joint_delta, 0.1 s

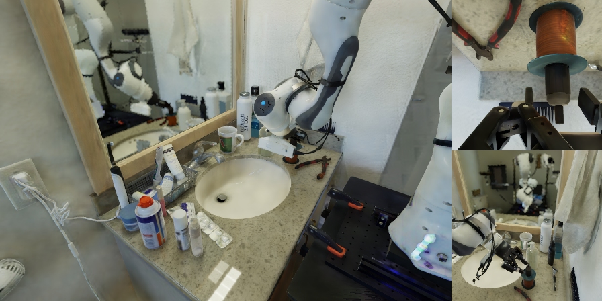R joints 21 20 -28 -138 -73 136 145, 459 -211 115, 3 -78 -63, 100 4 -1, 54. Camera 115 596 524, 59 -65 -48, -75 -66 -2

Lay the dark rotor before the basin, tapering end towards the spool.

R479543493523483543513499
